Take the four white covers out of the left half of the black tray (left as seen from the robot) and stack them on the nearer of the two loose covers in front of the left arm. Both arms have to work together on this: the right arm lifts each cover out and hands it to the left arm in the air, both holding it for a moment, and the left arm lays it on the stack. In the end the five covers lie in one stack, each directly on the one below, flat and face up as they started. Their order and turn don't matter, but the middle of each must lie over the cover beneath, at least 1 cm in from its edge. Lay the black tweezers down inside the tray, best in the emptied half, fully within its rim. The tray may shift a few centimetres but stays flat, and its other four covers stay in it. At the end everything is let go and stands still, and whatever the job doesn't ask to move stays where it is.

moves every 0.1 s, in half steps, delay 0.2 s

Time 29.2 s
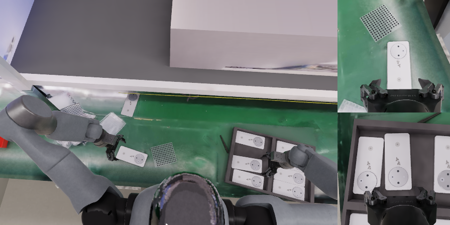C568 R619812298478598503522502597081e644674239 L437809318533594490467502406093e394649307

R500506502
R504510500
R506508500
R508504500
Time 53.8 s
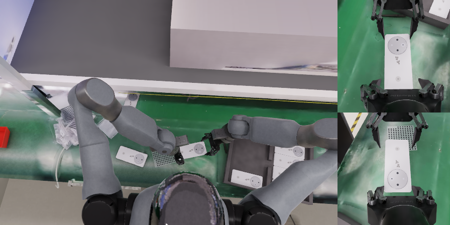C568 R543799321460591492484502599071e625670293 L516804315534594506518500402093e432665333

hold
hold
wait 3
L500500502500500500462
L500500502500500500462
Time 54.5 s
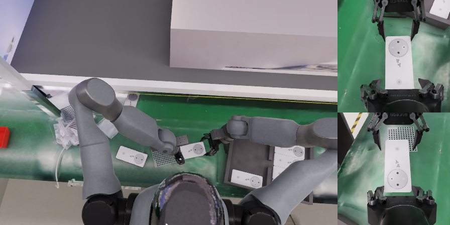C568 R542799321460591491483502599071e625670293 L516804315534594506519500402093e432665333

L500500502500500500473
L500500500500500500485
L500500500500500500485
L500500502500500500485
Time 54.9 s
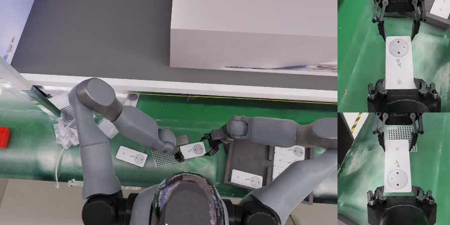C568 R542799321460591491484502599071e625670293 L516804315534594506519500402071e432665333

hold
hold
R500500500500500500514
R500500500500500500511
R500500500500500500508
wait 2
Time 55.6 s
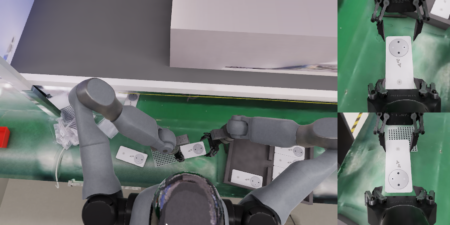C568 R542799321460591491484502599080e625670293 L517804316534594507519500402071e432665333

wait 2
R518498503500504498500 L482502495500504500490
R539496508502506494500 L464504494500506500490
R558496504501508490500 L445506491500508500490
R566498498501510488500 L439506490500510500490
R569502488501510488500 L433506488498510500490
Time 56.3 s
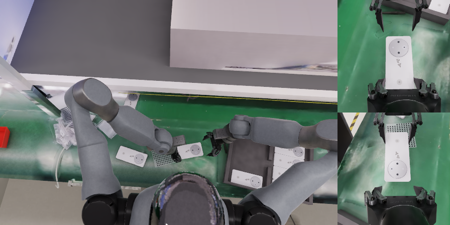C568 R547798322462592493486502599081e627669291 L512805315534594506515501401071e429664332

R567502480499510488500 L435506490498510500490
R565504476499510488500 L435506490500510502490
R563506474501510488500 L437506490500510500490
R562506472501510490500e529504446 L437506488498510500490
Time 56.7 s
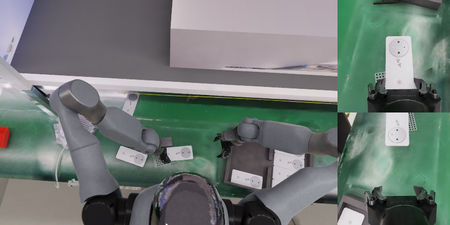C568 R560799319470595495494503600081e631667283 L498806313534594503506501400071e420661328

R560506472501510490500e527504444 L435506490500510502490
R562506472501510488500 L437504492500510500490e452492475
R560504472499510488500 L437506490498510500490e450494473
R560504472499510490500 L437506492500508500490
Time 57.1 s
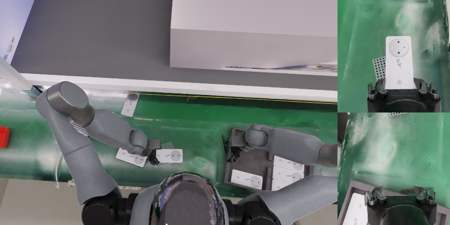C568 R571800314477597498500503600081e635667274 L487807312534594501499501400071e414658325

R563506474501510490500 L437506492500508500490
R562506472501510488500 L437506490498510500490
R560506472501510488500 L437506492500510500490
R560506472501510490500 L436506496500508502490
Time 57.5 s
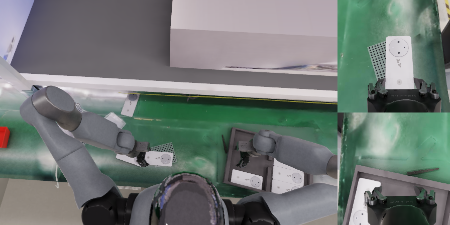C568 R586802308487599499508502600081e639667263 L472809309534594497489501401071e404656319

R562506472499510490500 L435506492500508502490
R563506474499510488500e502488470 L436506496500510500490e464494470
R563506476501510488500e499484476 L434506494500510500490e464496470
R565506474501510488500 L436506498500508500490
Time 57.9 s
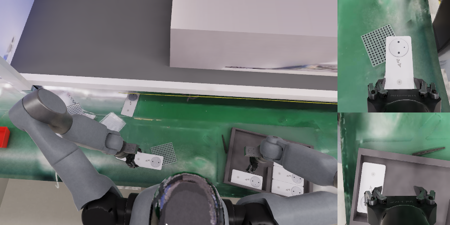C568 R597803303494600500514501599081e641667254 L460810308533594495482501402071e401653315

R564506472501510488500 L436506494500510500490
R537504484502506494500 L462504500
R533504488500506494500 L466504498500504502490
R539504488502506492500e493478510 L464504496500506500490
